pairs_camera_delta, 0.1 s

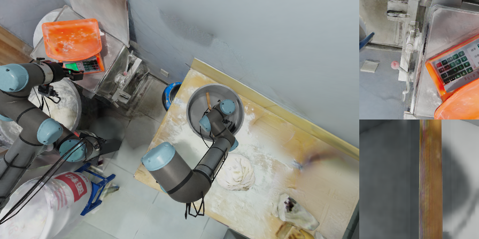R 208 -33 1230, -10 10 99, -98 15 -12, 21. L -469 -223 823, 6 -35 94, -93 -36 -7, 87. Camera 1252, 10 -10 -99

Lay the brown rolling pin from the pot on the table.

R: position x=+3 y=-3 z=-26 rotation rx=+0.2 ry=+0.2 rz=+0.1 grip=-21
